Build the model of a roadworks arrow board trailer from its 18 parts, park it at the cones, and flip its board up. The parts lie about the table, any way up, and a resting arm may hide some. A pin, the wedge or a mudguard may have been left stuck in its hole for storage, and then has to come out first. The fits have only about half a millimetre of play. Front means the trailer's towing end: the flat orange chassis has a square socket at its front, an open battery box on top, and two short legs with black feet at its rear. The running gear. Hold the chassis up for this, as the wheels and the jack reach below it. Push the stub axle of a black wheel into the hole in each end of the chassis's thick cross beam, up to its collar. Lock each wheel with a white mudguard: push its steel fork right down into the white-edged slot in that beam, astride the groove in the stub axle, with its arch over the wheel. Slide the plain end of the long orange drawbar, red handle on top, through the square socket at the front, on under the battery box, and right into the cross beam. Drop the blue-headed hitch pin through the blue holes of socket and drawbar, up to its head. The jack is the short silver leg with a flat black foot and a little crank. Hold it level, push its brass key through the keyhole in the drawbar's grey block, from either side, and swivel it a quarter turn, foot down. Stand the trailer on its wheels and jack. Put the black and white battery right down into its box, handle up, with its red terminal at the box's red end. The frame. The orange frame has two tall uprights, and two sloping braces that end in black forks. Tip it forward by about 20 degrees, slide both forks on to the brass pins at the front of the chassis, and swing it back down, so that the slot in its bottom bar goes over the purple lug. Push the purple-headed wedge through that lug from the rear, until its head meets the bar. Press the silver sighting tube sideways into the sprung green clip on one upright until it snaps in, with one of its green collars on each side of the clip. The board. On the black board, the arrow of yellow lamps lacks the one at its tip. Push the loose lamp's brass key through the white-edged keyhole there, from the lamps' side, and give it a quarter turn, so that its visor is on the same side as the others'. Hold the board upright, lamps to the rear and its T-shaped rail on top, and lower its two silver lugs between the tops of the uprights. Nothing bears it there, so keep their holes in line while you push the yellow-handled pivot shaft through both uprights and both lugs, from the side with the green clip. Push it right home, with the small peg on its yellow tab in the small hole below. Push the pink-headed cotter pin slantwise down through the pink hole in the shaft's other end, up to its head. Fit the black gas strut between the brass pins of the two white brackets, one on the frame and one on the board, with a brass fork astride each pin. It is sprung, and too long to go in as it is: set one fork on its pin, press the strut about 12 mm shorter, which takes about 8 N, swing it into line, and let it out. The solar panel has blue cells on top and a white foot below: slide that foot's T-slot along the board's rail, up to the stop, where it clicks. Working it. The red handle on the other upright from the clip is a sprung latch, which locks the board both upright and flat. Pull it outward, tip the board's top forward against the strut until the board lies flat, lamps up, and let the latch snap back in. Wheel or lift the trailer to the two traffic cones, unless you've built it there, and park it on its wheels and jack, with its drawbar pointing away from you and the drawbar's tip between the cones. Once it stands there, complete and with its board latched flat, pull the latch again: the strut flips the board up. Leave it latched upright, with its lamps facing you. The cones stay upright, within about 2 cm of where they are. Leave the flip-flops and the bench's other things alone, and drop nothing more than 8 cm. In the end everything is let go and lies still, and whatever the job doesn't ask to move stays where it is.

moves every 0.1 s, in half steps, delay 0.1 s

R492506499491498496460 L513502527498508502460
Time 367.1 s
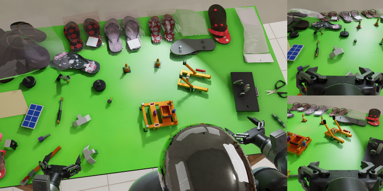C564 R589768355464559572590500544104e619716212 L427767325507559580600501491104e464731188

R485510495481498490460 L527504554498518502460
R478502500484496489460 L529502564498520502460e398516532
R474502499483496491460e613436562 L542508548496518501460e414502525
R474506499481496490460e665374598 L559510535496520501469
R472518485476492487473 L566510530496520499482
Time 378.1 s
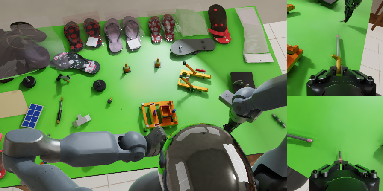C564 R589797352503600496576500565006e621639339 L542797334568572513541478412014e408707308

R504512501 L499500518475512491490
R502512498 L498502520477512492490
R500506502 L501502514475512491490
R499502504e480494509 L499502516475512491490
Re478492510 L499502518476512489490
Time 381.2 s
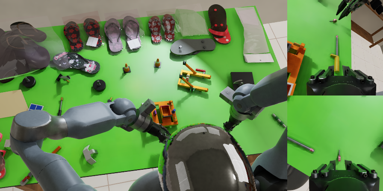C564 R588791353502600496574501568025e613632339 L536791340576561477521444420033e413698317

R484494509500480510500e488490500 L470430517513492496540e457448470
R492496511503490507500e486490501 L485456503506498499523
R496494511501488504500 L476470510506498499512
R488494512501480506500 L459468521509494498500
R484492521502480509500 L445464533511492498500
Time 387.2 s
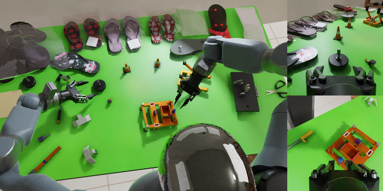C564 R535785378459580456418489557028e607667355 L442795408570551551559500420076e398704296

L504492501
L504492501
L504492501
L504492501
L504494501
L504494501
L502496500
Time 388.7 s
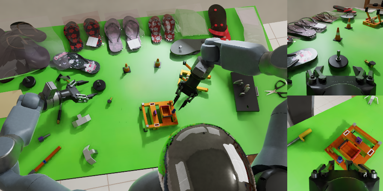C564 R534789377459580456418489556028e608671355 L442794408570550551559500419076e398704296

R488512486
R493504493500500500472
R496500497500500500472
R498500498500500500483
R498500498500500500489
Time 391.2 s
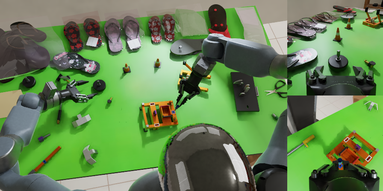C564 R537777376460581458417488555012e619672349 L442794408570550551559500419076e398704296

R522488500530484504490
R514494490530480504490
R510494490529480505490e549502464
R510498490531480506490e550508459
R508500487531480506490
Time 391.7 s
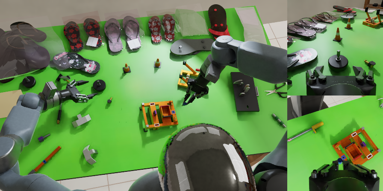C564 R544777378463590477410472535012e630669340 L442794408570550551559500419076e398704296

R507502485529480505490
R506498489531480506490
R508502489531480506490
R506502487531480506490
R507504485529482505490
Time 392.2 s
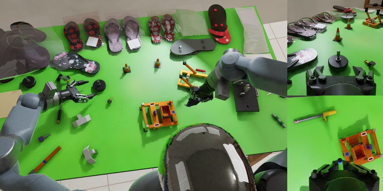C564 R548778377462593498408463507012e641670329 L442794408570550551559500419076e398704296

R505506483529482505490
R507508485529480505490
R507508483529480505490
R509510485530482504490
R507512483530482504490
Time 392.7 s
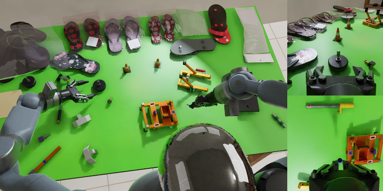C564 R551780376458589519410462479012e650673317 L442794408570550551559500419076e398704296

R505512483529480505490
R508514481528482505490
R509514483528482505490
R509514485529482505490
R511516486530482504490
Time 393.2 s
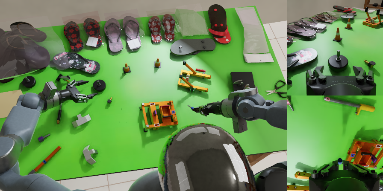C564 R553782375450578537418469453012e655676306 L442794408570550551559500419076e398704296

R509518483528482503490
R509518485529482505490
R512522488530482504490
R518526489528482501490
R516524491530482504490
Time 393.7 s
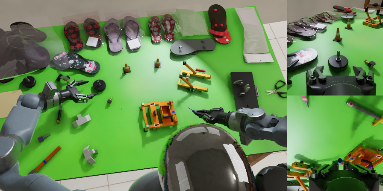C564 R555786372439563548429484431012e657677302 L442794408570550551559500419076e398704296

R518528493530484504490e490498531
R514532490528482501490e483500548
R510526500518488499490
R510524502508496499490
R504520499
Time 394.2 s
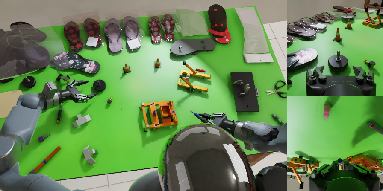C564 R557791371432551552438498422012e654678309 L442794408570550551559500419076e398704296

R502518498502496498490
R500516500504496501490e486500532
R502514500e484500534
R504514501502498498490
R501508504
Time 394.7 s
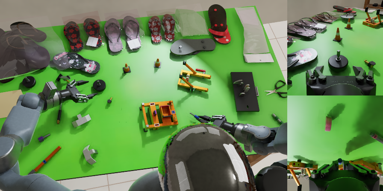C564 R558794371431550552439499420012e652679314 L442794408570550551559500419076e398704296

R500506500
hold
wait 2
R500508500
R500512500
R500514500
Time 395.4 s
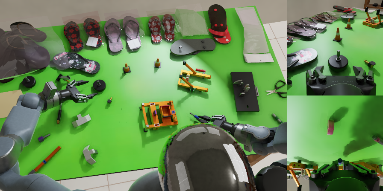C564 R558796371431550552440500420012e651679316 L442794408570550551559500419076e398704296

R500512500
R500508502
R502508502
R499508504
R500504502
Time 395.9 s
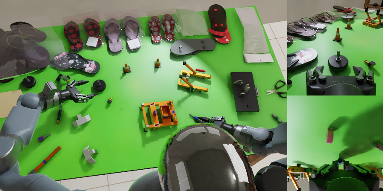C564 R558798371430549552440500420012e650681318 L442794408570550551559500419076e398704296

R502504500
R504504501
R504504501
R504504501
R504504501
R504504501
R504504501
R504504499
R504504499
R504504501
R504504501
R504504499
R504504499500500498519
R504504501500500498519
R502502500500500500515
R498500498500500500505
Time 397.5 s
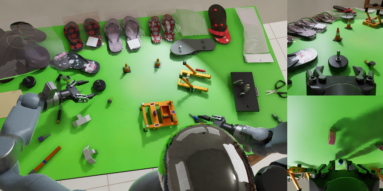C564 R558799371431549553440500420028e649681319 L442794408570550551559500419076e398704296

R497500495
R497500495
R497500495
R497500495
R497500495
R497500495
hold
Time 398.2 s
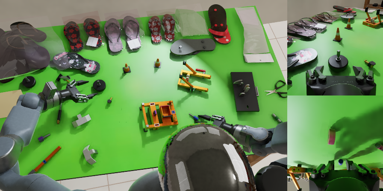C564 R558799371431550553440501420029e650681318 L442794408570550551559500419076e398704296

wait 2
R505494497
R509488494
R520474490
R525460484
R505446495499490492540
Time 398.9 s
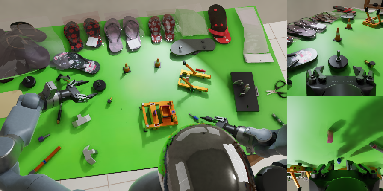C564 R562795367431551552440500420029e653678311 L442794408570550551559500419076e398704296

R480434509497476483540
R456418526499472484529
R452424528499474482511
R442430526499472482500
R438436525499470482500
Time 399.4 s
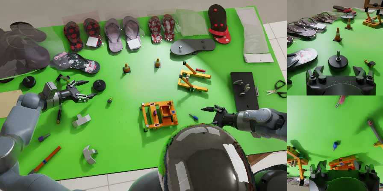C564 R554782368433567531462505408069e656672303 L442794408570550551559500419076e398704296

R437444523500470480500
R437450523500470480500
R437458521497470481500
R440464526498472479500
R442476526498472477500e421442599
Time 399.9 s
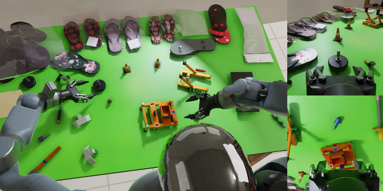C564 R539773372442581510489505401070e645663322 L442794408570550551559500419076e398704296

R441484524498470479500e409444597
R449504521498472479500
R458516521497476481500
R471516515498484487500
R481518513501492494500
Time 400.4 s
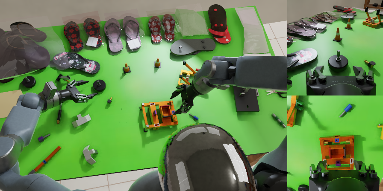C564 R527774374456590496513502401070e626655342 L442794408570550551559500419076e398704296

R489522506501496496500
R489522504498496498500
R489516506
R491510506500498498500
R491508504
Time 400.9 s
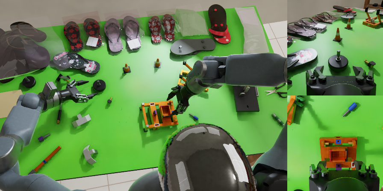C564 R525780374459591493516500401070e620656346 L442794408570550551559500419076e398704296

R491506504
R493508505502498500500
R491508504
R491506504500498500500
R493500505
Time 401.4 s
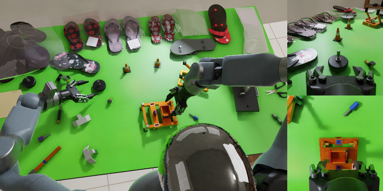C564 R524783374460591493518500402070e617657348 L442794408570550551559500419076e398704296

R495496505
R495496503
R495496503
R495496503
R495496503
R497496504
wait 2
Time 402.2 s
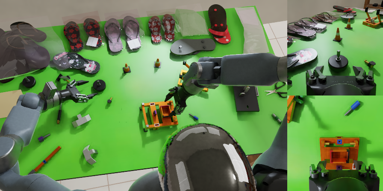C564 R524783375460591493518500402070e616658349 L442794408570550551559500419076e398704296

hold
R492510499
R486524497
R485536495
R484540497
R488530498
R493520497
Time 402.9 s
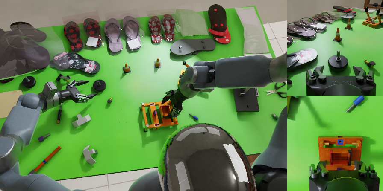C564 R520790374460591493518500402070e613661351 L442794408570550551559500419076e398704296

R496508501500502500460
R498504500500500500460
R500502502502500500460
R502502500500500500460
R502502500500500500460
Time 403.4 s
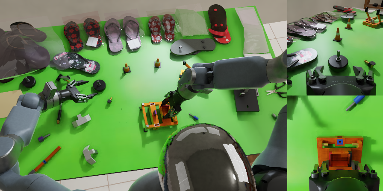C564 R519791374460591493518500402054e612662352 L442794408570550551559500419076e398704296

R502502500500500500460
R502494500
R500486500
R500458500
R495434503
R490448508
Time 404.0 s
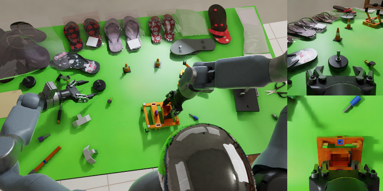C564 R521786373461592492518499402054e613660351 L442794408570550551559500419076e398704296

R491474506
R494490499
R494490501
R493490503
R493490505
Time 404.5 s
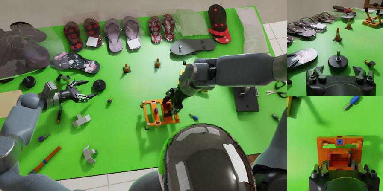C564 R520783374460591492518500402054e614658350 L442794408570550551559500419076e399704297

R493490505
R495492503
R495492503
R495492503
R495492505
R495492505
R495492503
R495494503
R495494503
R495494503
R495494503
R495494503 L509508506500502500500
R496496501 L520514512500504500500
L529520518
L527524521
L517518517
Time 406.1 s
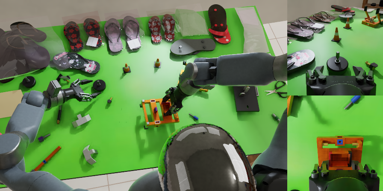C564 R520783374460591493518500402054e614658350 L448797411571550549557500418076e402706300

L510510510
L501504506500498500460
L502502502500500500460
L502502502500500500460
L500500502500500500460
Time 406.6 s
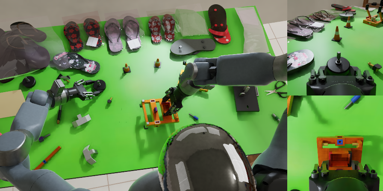C564 R520782374460591493518500402054e614658350 L449799412571550550557500418060e404708302

L500500502500500500460
L500500500500500500460
L500492500
L500484500
L502460502
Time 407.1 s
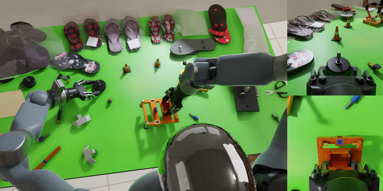C564 R520782374460591493518500402054e614658350 L449798412571550550558499418060e403707301

L502440502
L503456505
L507484503e496502491
L506500499e499510494
L504498501
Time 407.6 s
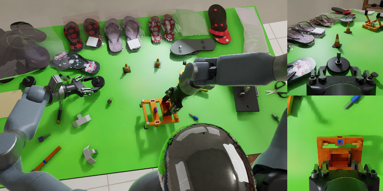C564 R520782374460591493518500402054e614658350 L449790412571550550557500418060e400703299

hold
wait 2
R496496497494514497490
R493492495489528496490
R491490492486532497490
R494494489485532495490
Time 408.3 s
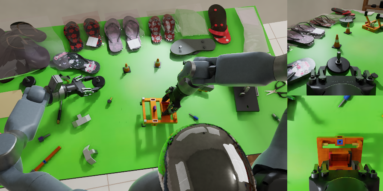C564 R518780374460592494500493400054e615658350 L449790412571550550557500418060e400704299

R496496489485532495490e493492503
R492492490486532497490e489484502
R497492493487532495490
R497492493485530495490
R494492491484530497490e483478503
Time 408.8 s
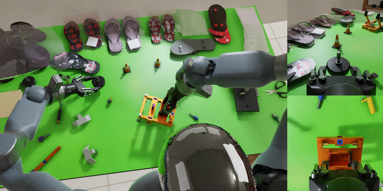C564 R517778372461592493469480407054e614656350 L449790412571550550557500418060e400704299

R495494493484532497490e477468504
R498492498487532495490
R498492498487532495490
R495492495484530497490e477472502
R494490497484530497490e471462503
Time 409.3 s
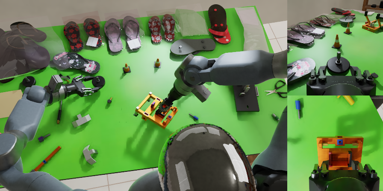C564 R515776370461592492442468425054e611652350 L449790412571550550557500418060e400704299

R499492504487530495490
R499492504484532497490
R496492499482532497490e477476502
R498492502483530495490e471470501
R499492504485530495490
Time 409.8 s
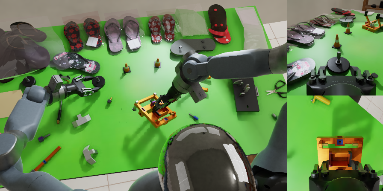C564 R514773370461591489422461451054e606646350 L449790412571550550557500418060e399703298

R499494504483530495490
R498492500480530496490 L509492498513498508490
R496490501480528496490 L519484495527498519490
R497492504481528494490e475482502 L535476484531502522490
R497490504481528494490e475482502 L548470484529502520490
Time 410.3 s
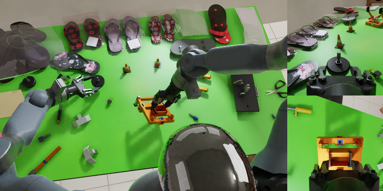C564 R513771369461590484411458483054e603643350 L450788413563550559558520421060e396701293

R499490504479528494490 L545468486529502520490
R497490506478528496490 L545468486529502520490
R497490506476526496490 L543468488529500520490
R497488506476526496490 L543470486529500522490e489504470
R496488509476526496490e499514506 L543470486529500522490e493508474
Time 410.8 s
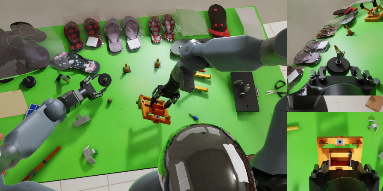C564 R512767369459588475409462515054e598641351 L458781411552545573550552431060e392698286

R499488508476524496490e507522507 L543470486529500520490
R494490509476526500490 L543470486529500520490
R494490509474526499490 L542474481529500520490
R496492509474526497490 L542476481529500522490
R498494510474524495490e512534510 L540478481527500521490
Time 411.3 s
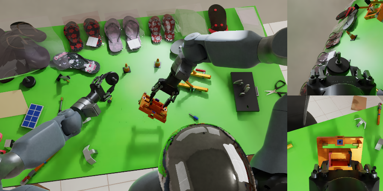C564 R511764370455582465415473545054e599645353 L467774409543532584537579451060e391700283

R496494509474524495490e519542510 L544478482527500521490
R492492513474528499490 L544480482529500522490e510528502
R492492513476526498490 L544482480529500520490e512534502
R496494511476524496490 L540484481529498520490
R494494511474524495490 L542486481529500522490
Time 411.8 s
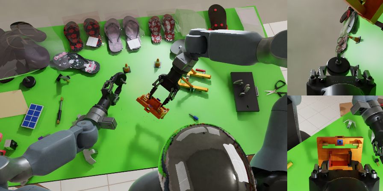C564 R510762372450576457427491568054e600652354 L476768406536516592519595476060e394706284

R490492510474526497490e505530507 L543492477529500522490
R493496507486514499490e507522503 L541498475529498522490
R497500504 L537506474525500519490
L524508482514500513490
L510516488505498505490e508524491
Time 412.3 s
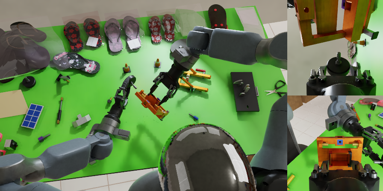C564 R509761373447572455435500576054e601655355 L485767401534501594502600498060e398713288

L512514488e506524487
L511518486
L508510491502500502490
L505506493
L505508493
